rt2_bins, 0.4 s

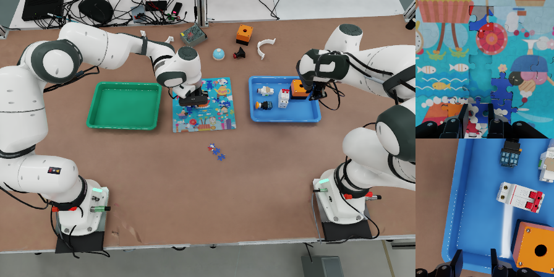R 370 -449 152, 0 0 -100, 99 14 0, 36. L 428 60 24, 1 0 -100, -5 100 0, 26. Camera -233 9 1076, 41 0 -91, -4 -100 -1

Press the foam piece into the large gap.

0 128 128 128 128 128 128 152 128 128 128 128 128 128 212
